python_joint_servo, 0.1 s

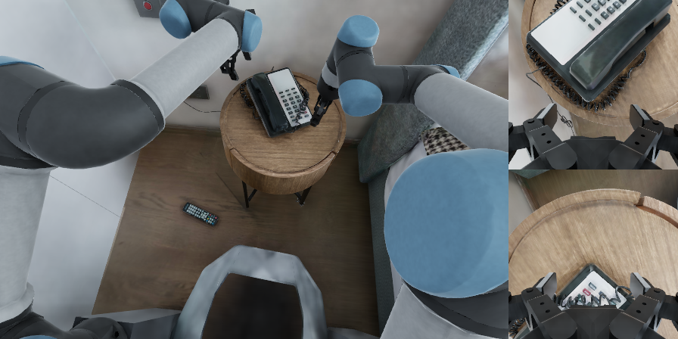R joints -175 -55 88 -125 -86 115, 667 -134 656, 3 8 -100, -94 33 0, 85. L joints -201 -36 50 -105 -110 89, 792 107 681, -11 -32 -94, -94 33 0, 85. Camera 152 6 1343, 41 4 -91, 10 -100 0
right.servo_j([-3.052, -0.954, 1.527, -2.180, -1.493, 2.002])
right.gripper.move(0.085)
left.servo_j([-3.502, -0.626, 0.878, -1.833, -1.915, 1.546])
left.gripper.move(0.085)

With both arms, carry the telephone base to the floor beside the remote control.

left.servo_j([-3.509, -0.604, 0.845, -1.821, -1.916, 1.537])
